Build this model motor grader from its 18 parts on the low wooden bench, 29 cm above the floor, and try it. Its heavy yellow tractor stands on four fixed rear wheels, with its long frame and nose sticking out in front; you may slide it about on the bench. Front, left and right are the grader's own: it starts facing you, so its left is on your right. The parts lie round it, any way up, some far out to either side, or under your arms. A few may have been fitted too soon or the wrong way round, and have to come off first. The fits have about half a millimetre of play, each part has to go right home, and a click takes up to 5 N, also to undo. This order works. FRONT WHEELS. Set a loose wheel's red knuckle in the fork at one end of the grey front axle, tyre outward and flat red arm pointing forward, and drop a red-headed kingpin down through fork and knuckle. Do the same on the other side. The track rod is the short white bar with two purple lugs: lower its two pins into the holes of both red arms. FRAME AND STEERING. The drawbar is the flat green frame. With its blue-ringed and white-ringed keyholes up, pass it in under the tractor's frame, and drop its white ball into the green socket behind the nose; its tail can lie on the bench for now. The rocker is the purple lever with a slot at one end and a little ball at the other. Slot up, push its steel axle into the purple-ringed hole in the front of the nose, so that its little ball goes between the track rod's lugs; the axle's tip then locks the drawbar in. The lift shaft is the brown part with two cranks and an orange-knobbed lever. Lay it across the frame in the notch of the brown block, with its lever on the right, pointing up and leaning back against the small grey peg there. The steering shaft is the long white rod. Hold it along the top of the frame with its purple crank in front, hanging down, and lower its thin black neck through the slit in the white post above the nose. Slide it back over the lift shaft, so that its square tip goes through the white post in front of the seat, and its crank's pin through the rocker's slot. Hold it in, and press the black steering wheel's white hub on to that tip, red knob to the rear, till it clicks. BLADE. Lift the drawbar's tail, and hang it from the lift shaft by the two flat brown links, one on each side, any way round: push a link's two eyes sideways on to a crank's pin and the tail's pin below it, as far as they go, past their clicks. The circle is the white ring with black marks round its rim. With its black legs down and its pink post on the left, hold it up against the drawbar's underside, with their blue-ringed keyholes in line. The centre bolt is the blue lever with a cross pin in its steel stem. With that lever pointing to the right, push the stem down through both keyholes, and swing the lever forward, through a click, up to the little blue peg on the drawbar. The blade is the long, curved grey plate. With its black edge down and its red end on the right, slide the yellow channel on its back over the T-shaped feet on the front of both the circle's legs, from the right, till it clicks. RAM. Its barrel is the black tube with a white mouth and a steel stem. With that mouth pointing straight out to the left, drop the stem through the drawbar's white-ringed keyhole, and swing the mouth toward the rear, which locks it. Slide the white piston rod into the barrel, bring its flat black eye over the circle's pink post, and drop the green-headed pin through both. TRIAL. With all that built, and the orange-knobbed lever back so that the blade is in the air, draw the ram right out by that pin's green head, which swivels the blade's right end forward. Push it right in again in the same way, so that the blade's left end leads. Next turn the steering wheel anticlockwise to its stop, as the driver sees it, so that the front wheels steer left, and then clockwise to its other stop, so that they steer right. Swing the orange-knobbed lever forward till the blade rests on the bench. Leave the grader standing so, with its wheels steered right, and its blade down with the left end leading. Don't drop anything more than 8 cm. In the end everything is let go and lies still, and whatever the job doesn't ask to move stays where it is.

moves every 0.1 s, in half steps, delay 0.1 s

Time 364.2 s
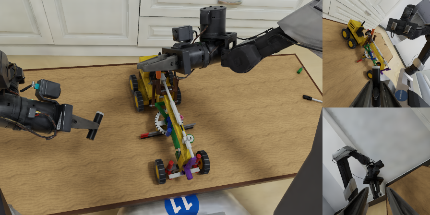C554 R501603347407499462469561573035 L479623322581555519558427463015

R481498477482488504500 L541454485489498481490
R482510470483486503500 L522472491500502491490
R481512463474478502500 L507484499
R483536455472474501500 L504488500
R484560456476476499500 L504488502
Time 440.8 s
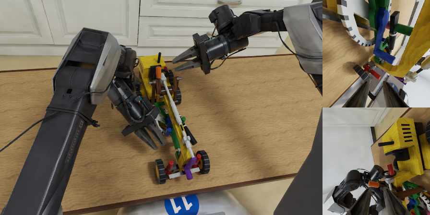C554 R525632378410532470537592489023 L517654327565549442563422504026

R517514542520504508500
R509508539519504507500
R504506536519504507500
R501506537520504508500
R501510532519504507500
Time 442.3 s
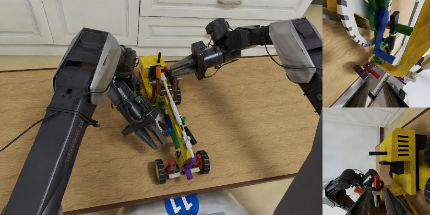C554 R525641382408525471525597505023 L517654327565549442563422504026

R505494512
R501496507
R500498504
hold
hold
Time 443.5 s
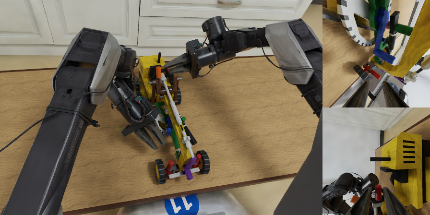C554 R520642384407526475525596507023 L517654327565549442563422504026

R485504490500498500491
R492504494500498500495
R495506497
R493516496
R492524494
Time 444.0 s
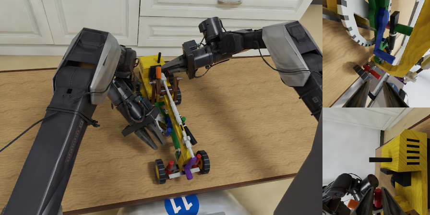C554 R518643383407526474525596508015 L517654327565549442563422504026

R493520492
R488516492
R486514493
R484516492
R488512492
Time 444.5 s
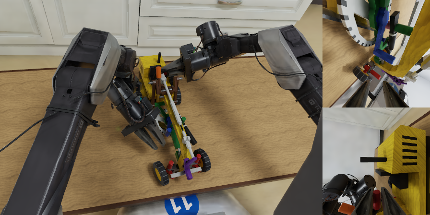C554 R516646383407526474525596508015 L517654327565549442563422504026

R493514492
R496516494500498496500
R498516495
R498516495498500495500
R498512495
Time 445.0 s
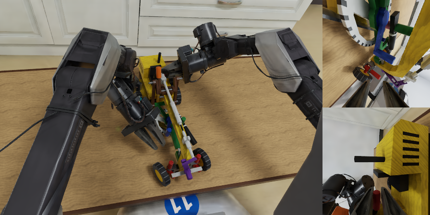C554 R515648382407528474526596509015 L517654327565549442563422504026

R498510495
R498508495
R498508495
R501510494
R500508496
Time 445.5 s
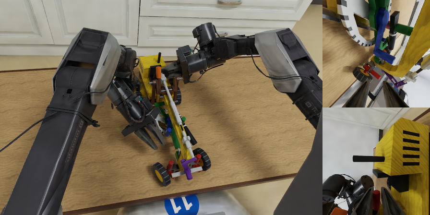C554 R515648382408528474527596509015 L517654327565549442563422504026

R500508496
R500506496
R501506498
R501506498
R501506498
R501504498
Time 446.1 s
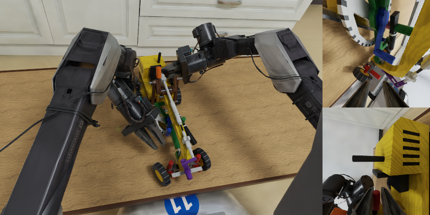C554 R514648382408528474527596509015 L517654327565549442563422504026

R501504498
R501504498
R501504498
R501504498
hold
R501504498
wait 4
R504490500498500504500
R509480505497500505500
R513472505
R517466511
R515460514504502505500
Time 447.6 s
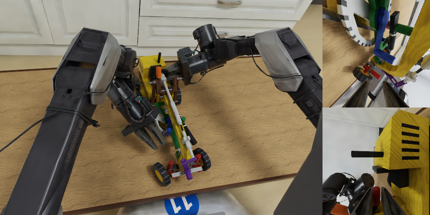C554 R515648380408527472526596506015 L517654327565549442563422504026

R511452517506502505500
R502446514506502505500
R492442512508500506500
R485438512509500509500
R480436512511500510500
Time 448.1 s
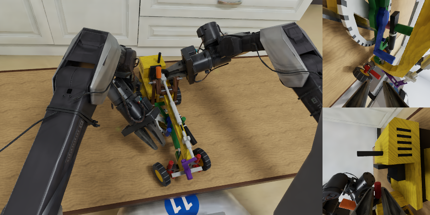C554 R518646381408529473529596503015 L517654327565549442563422504026

R484438510510500512500
R486436509510498516500
R486434509511498519500
R486434509511498517500
R486436509512496515500
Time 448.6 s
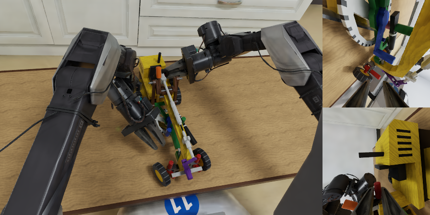C554 R518645381408528474529596501015 L517654327565549442563422504026

R486436509512496515500
R487446511511498513500
R492456512509500509500
R493460510509500509500
R495466509508500506500
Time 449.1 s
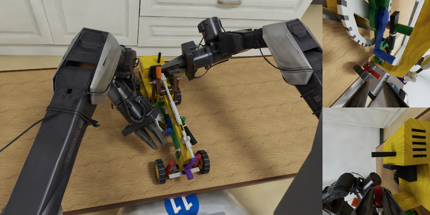C554 R517640381407525473525597503015 L517654327565549442563422504026

R497480505504500505500
R499492502
R499494502
R499494502
R499494502
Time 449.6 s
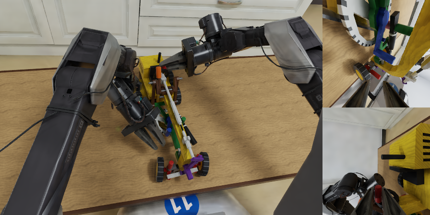C554 R516638382406523473523597505015 L517654327565549442563422504026

R499494502
R499494502
R499496502
R499496502
R499496502
R499496502
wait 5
R502496501
R502492501
R502494501
R502494501
R502494501
R502494501
R502494501
R502494501
R499494502
R499494502
R500496500
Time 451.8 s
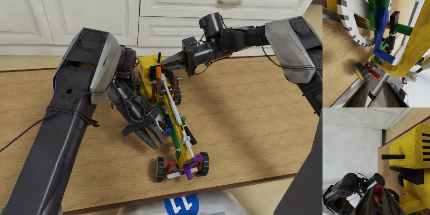C554 R516638382407524474523597505016 L517654327565549442563422504026

hold
R499496502
hold
hold
hold
hold
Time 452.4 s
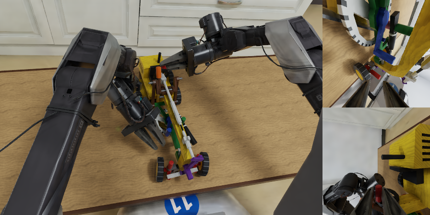C554 R516637382407524474523597505016 L517654327565549442563422504026

R498506499 L486482518505498498500
R496516498502500496500 L475462536508496497500
R496518498 L473462540508496497500
R496518498503500495510 L479454541513494496500
R497520496501500494510 L488442537516492495500
R496526494499500493506 L491428540519490494500
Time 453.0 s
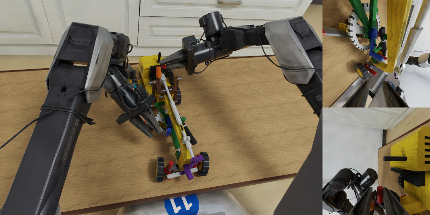C554 R516637382406524474522597507023 L513647333567551446561421501026

R499530493497502492500 L493444530514492494500
R499530493496502491500 L494446533519492494500
R500530491495500493500 L495442536524490492500
R500530491495500493500 L495448531522490491500
R516526495495500493500 L492452537527488491500
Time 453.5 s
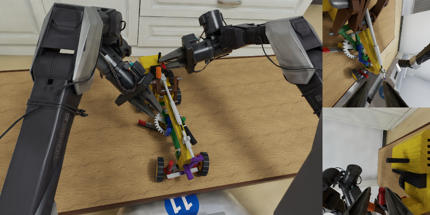C554 R516636383406524474523597509026 L513634341573554458556418492026

R531520500494500495500 L491458543531488489500
R548494498490500493500 L490460546535488489500
R559472494488500489500 L487462547538488488500
R544474498491500491500 L489474530524492492500
R531472482490498488500 L489478526521494495500
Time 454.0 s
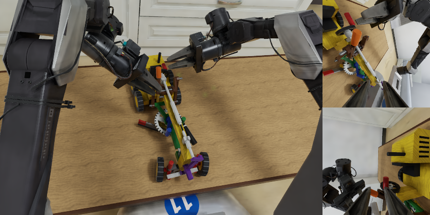C554 R522632381408525471524597507026 L512626351581555479550417475026

R527476460485494486500 L490482529523494494500
R526468448481492484500 L489482530524494492500
R528494445481492484500 L487478529524494492500
R530528437480490483500 L485480528526494493500
R533552431476488481500 L486480527526492493500
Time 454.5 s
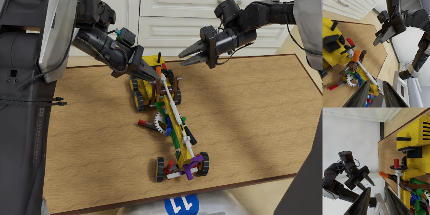C554 R528623373411528464530595501026 L510622357585552492546420462026

R531564440478490482500 L484480530530492490500
R528568449481494484500 L481478533534492491500
R522554466486496488500 L476484533538492492500
R514536482489498490500 L476488533539494491500
R508524493493500492500 L476514526536494491500
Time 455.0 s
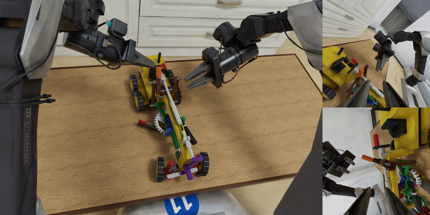C554 R533632362416530455537593493026 L508619365589545511542430443026

R507520495495500493500 L477536519532494494500
R508520493495500493500 L480536508520496497500
R508520493495500493500 L494534504512498499500
R505516494496500495500 L504530505510498498500
R505512496 L508528502507498499500
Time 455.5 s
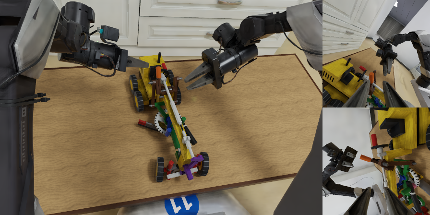C554 R533633362416531455538592493026 L505624370590537523542442430026

R504508497 L507526499504500500500
R503504499 L510520498503500499500
L509518500504500497500
L510518498503500499500
L509520500504500500500
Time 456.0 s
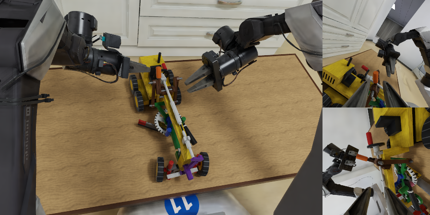C554 R533634361417531454539591491026 L506628370590535526542446427026

L507516499
L504510497
L502506496
hold
hold
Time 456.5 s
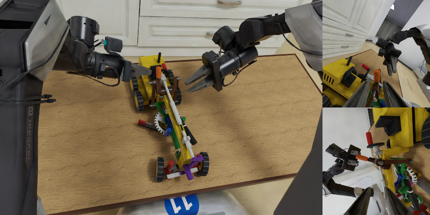C554 R533634361417531454539591491026 L507630370590534526542447426026

L516506504
L530510511
L541514512
L542514510
L531506500513506502493
L522498491524510506493
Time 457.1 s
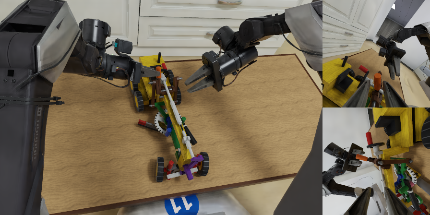C554 R533634361417531454539591491026 L513633372590535526542448426025

L512494486532512507495
L508490484534514508500
L506488483536514509500
L507488481536514509500
L506490479536514509500
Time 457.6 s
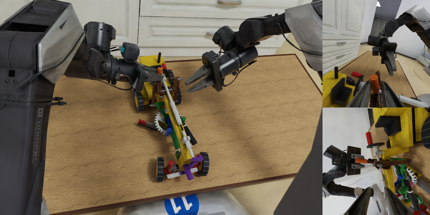C554 R533634361417531454539591491026 L516632369590534526536475410019

L506492479536514509500
L507494481534512508500
L507494481534512508500
L506498479535514511500
L506498479535514511500
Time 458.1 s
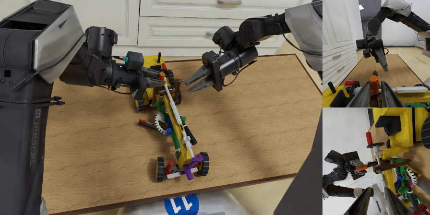C554 R533634361417531454539591491026 L517631365590534526525507403019

L507500481534514508500
L507500481536514509500
L506504480536512509500
L505504482534512508500
L505508482533514510500
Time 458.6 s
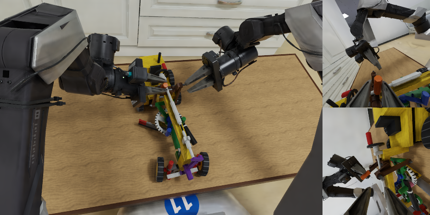C554 R533634361417531454539591491026 L519632360590534526512539409019

L506512483533514510500
L506514485533512510500
L506514485534512508500
L504516484533514510500
L504516484535514511500
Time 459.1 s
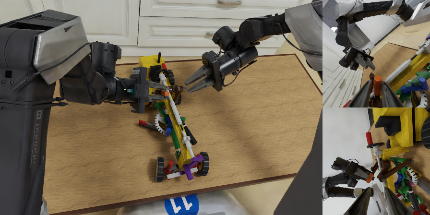C554 R533634361417531454539591491026 L520634357590534526499563423019

L504516488535514511500
L504516488534514508500
L503518490534512508500
L503520490533512510500
L503520490533514510500
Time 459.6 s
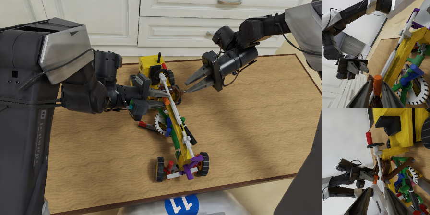C554 R533634361417531454539591491026 L520638354590535526482585450019

L504520493534514508500
L503520495534514508500
L500520496533512510500
L499512497520508506500
L498512499518508505500
